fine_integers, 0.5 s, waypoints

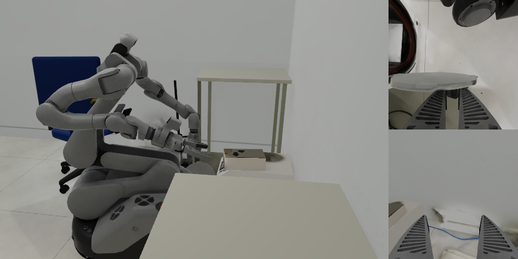R 344 -267 648, 93 1 -36, 1 -100 1, 119. L 317 472 215, -1 -12 -99, -98 19 -1, 28. Base. Camera 235 -1596 1238, 4 94 -34, 100 -4 0
34412,-26694,64804,25870,306,17748,11888,31689,47220,21455,19350,-23556,1333,2802,0,0,0

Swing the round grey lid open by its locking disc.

34409,-26696,64793,25874,304,17744,11893,32338,49241,21590,18271,-24725,1432,2194,-3,9,6
